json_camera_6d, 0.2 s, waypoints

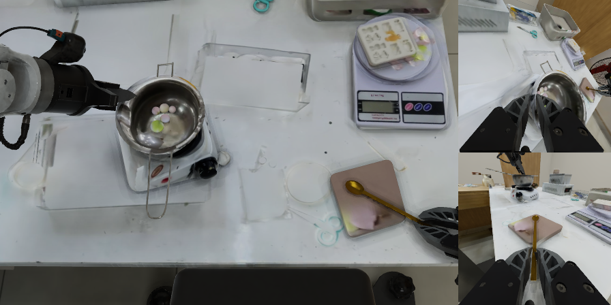R 301 110 944, -75 -23 62, 50 -80 32, 10. L -159 -87 949, 62 0 78, 76 24 -60, 9. Camera 943, -6 -41 -91
{"right": {"position": [0.301, 0.110, 0.944], "rotation": [-0.425, -0.552, -0.718, 0.503, -0.803, 0.320], "gripper": 0.010}, "left": {"position": [-0.159, -0.087, 0.949], "rotation": [0.192, -0.970, -0.147, 0.760, 0.242, -0.603], "gripper": 0.009}}

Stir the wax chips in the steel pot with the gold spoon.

{"right": {"position": [0.301, 0.110, 0.945], "rotation": [-0.424, -0.553, -0.718, 0.504, -0.802, 0.320], "gripper": 0.028}, "left": {"position": [-0.159, -0.087, 0.949], "rotation": [0.192, -0.970, -0.147, 0.760, 0.242, -0.603], "gripper": 0.036}}
